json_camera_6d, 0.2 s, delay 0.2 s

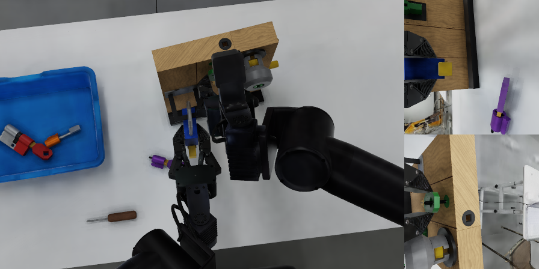R 29 -101 959, -13 -48 87, 98 -18 5, 30. L -25 -5 1093, -10 -75 65, -99 9 -4, 28. Camera 1178, 0 -22 -98
{"right": {"position": [0.029, -0.101, 0.959], "rotation": [-0.132, -0.858, -0.497, 0.983, -0.177, 0.045], "gripper": 0.030}, "left": {"position": [-0.025, -0.005, 1.093], "rotation": [0.032, 0.652, 0.757, -0.995, 0.093, -0.038], "gripper": 0.028}}

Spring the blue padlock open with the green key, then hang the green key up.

{"right": {"position": [0.029, -0.103, 0.960], "rotation": [-0.133, -0.857, -0.497, 0.984, -0.176, 0.040], "gripper": 0.045}, "left": {"position": [-0.025, -0.005, 1.093], "rotation": [0.031, 0.654, 0.756, -0.995, 0.091, -0.038], "gripper": 0.000}}
